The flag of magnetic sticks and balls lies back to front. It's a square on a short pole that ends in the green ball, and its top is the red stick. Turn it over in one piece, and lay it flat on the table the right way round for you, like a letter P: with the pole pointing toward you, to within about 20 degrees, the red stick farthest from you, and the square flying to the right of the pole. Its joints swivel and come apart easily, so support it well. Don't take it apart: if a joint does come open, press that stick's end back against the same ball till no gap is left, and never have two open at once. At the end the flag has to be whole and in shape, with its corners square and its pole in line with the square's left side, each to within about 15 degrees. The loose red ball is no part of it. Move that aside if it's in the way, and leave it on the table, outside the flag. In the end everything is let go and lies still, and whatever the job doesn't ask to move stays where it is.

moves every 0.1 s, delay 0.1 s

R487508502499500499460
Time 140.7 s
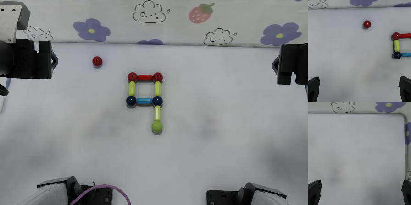C570 R567604302502588548600500496089 L431605309503588547600500493090

R475515505497500499460
R464522506496500499466
R477514504498503499486
R480514505499505498493
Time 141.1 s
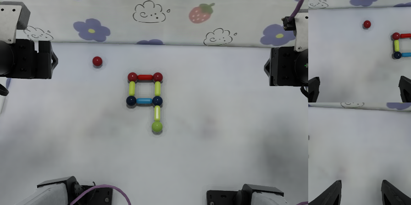C570 R558609304499589545600500501040 L431605309503588547600500493090

R478515507498506498500
R469521508497504497500
R478516507498504498500
R480518507497506498500
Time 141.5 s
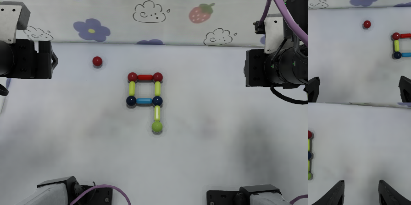C570 R548614305501591542600499501037 L431605309503588547600500493090

R477519507497506498500
R469523508496504497500
R478519506497504498500
R480519506497505498500
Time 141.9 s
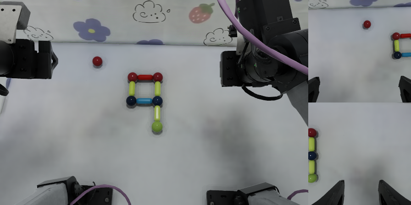C570 R539620307503592539600497500037 L431605309503588547600500493090

R477519507498505497500
R468523507497503497500
R477519506497503497500
R479518506497504497500
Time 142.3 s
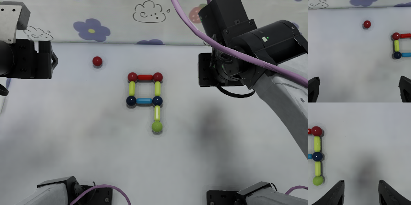C570 R531625309504593536600496499037 L431605309503588547600500493090

R477517507498504497500
R468520508497503497500
R475513508499503498500
R476511509500504498500
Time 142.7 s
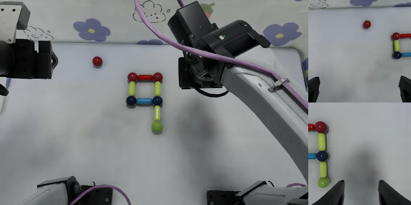C570 R522633310507595530600493499037 L431605309503588547600500493090

R474511509500504498500
R466515510498502498500
R463520510497502497500
R465520509497503497500
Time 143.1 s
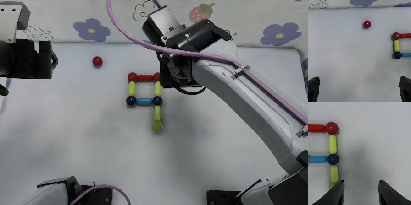C570 R511639313508596527600492498037 L431605309503588547600500493090

R465519509497503497500
R478512505498503497500
R478513505498502497500
R476515503497502496500
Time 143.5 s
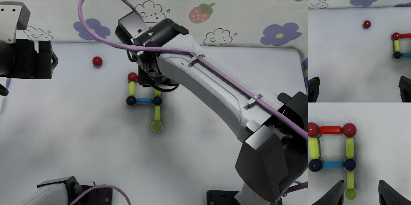C570 R499645316509597524600491498037 L431605309503588547600500493090

R468519506496502496500
R478517501496501495500
R480518499495502495500
R479517499494502495500
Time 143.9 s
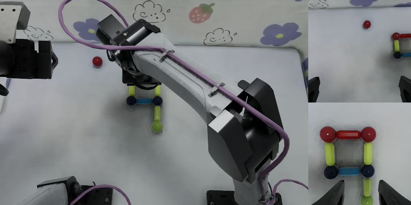C570 R489651319510597523600491498037 L431605309503588547600500493090

R473518502495501495500
R480519498494501495500
R486518493493501494500
R490514494493501495500
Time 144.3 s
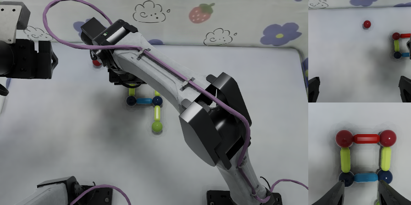C570 R480656322511597521599490497037 L431605309503588547600500493090

R489512495494501496500
R491512492494500495500
R493512490494500495500
R495511490494500495500
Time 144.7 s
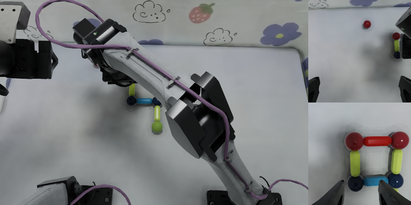C570 R475659323512597519599489497037 L431605309503588547600500493090

R497510491494500495500
R498509492494501495500
R498510491494500495500
R499510490494500495500
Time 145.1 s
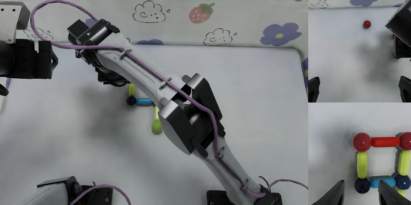C570 R472660324512598518599488497037 L431605309503588547600500493090

R501509489494500495500
R503507489495500496500
R505506489495500496500
R505505490496500496500
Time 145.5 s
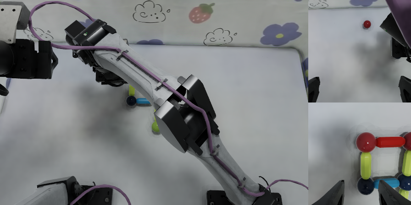C570 R470661324513598517599488497037 L431605309503588547600500493090

R505505490496500496500
R505506490496500496500
R505505491496500496500
R504505493497500497500
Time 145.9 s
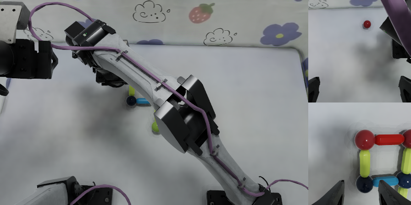C570 R471661323514598516599486497037 L431605309503588547600500493090

R503505496498500498500
R501503499
hold
hold
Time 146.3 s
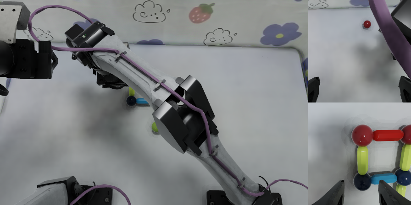C570 R471662322516598514599484497037 L431605309503588547600500493090

hold
R503514500
R505525500
R505528502
R498510509504500504500
R493501515506500507500
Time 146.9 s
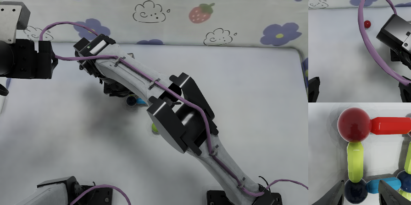C570 R475673318522597508598478498037 L431605309503588547600500493090

R493499515506500507500
R497502512505500505500
R498500512504500505500
R498497513505500505500
